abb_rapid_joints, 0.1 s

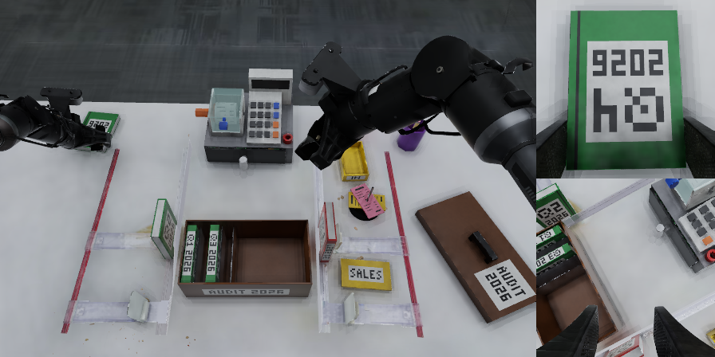R joints 13 94 -82 33 66 -56, 350 -103 263, 19 50 -85, 87 -48 -9, 37. L joints 12 135 -97 -23 31 31, 548 367 18, 47 -6 -88, -11 -99 0, 74. Camera 13 -38 692, 54 0 -84, 0 -100 0
T_ROB_R: MoveAbsJ [13.2,94.4,-82.2,33.1,65.7,-56.2], vmax, fine, tool0;
T_ROB_R: g_MoveTo 36.7;
T_ROB_L: MoveAbsJ [11.7,135.1,-97.1,-23.2,31.3,31.3], vmax, fine, tool0;
T_ROB_L: g_MoveTo 73.9;

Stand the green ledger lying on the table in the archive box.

T_ROB_R: MoveAbsJ [14.2,91.9,-76.9,36.0,62.8,-56.3], vmax, fine, tool0;
T_ROB_R: g_MoveTo 36.2;
T_ROB_L: MoveAbsJ [11.7,135.1,-97.1,-23.2,31.3,31.5], vmax, fine, tool0;
T_ROB_L: g_MoveTo 63.6;
